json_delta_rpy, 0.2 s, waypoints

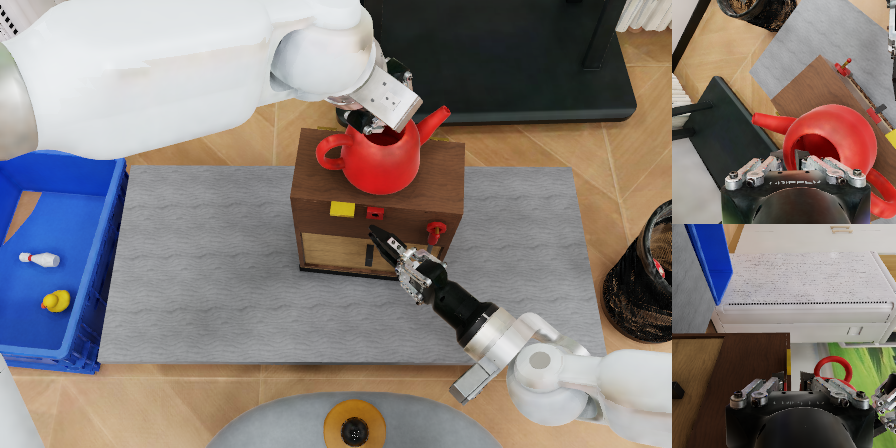R 428 -27 469, 71 71 -2, 2 0 100, 19. L 559 -60 566, 34 -36 -87, -63 60 -50, 15. Camera 84 27 1233, 43 0 -90, 0 -100 0

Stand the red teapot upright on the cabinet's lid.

{"right": {"position": {"x": 0.0, "y": 0.0, "z": 0.1}, "grip": 0.20}, "left": {"position": {"x": -1.2, "y": -2.2, "z": -1.5}, "rotation": {"roll": -0.1, "pitch": 0.1, "yaw": 0.0}, "grip": 0.00}}
